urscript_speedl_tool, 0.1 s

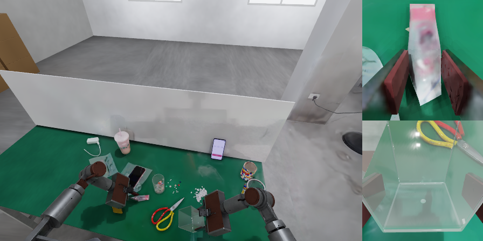R 73 847 287, -63 78 0, 0 -1 100, 70. L -248 931 428, 59 81 4, 7 -1 -100, 28. Base. Camera 950, 0 66 75, 100 0 0

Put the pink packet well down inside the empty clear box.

speedl(in_tool([0.000, 0.000, 0.000, 0.00, 0.00, 0.00]), a=5) # right
rq_move(167) # right
speedl(in_tool([0.020, -0.007, -0.021, 0.00, 0.00, 0.00]), a=5) # left
rq_move(255) # left
set_base([0.000, 0.000, 0.00])
